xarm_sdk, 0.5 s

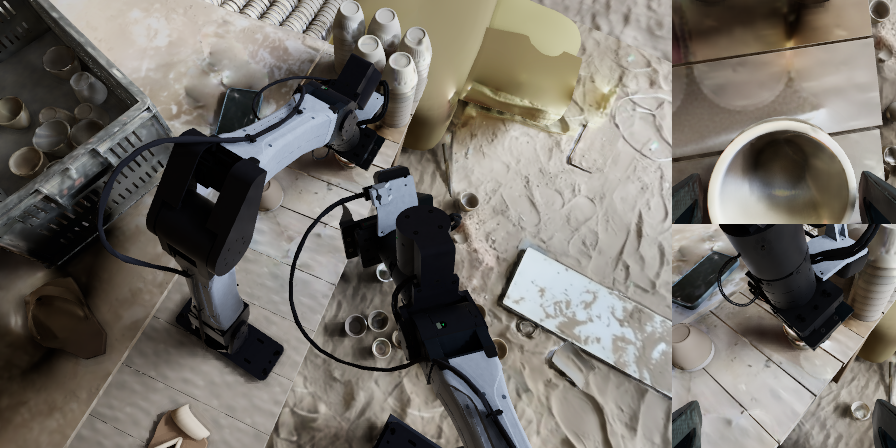R 278 89 200, 55 66 -51, 77 -64 0, 86. L 419 209 52, 35 0 -93, 0 -100 0, 81. Camera 48 13 785, 28 17 -94, 53 -85 0
right.set_servo_cartesian([278.0, 89.4, 199.8, -179.9, -59.4, 50.3])
right.set_gripper_position(741)
left.set_servo_cartesian([418.9, 209.3, 52.2, -179.8, -20.8, 0.1])
left.set_gripper_position(703)

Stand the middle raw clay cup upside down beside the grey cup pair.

right.set_gripper_position(743)
left.set_servo_cartesian([419.2, 209.6, 52.3, -179.8, -20.8, 0.1])
left.set_gripper_position(627)
